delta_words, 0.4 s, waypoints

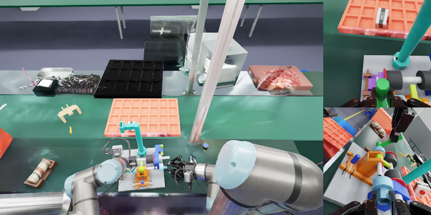R 27 888 392, -85 42 31, -7 -68 73, 23. L -188 838 390, -3 87 50, 100 -2 9, 20. Camera 974, 0 73 68, 100 0 0

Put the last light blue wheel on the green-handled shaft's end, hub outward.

R left 3 down 5 away 1 tipaway 0 close 23 L close 20
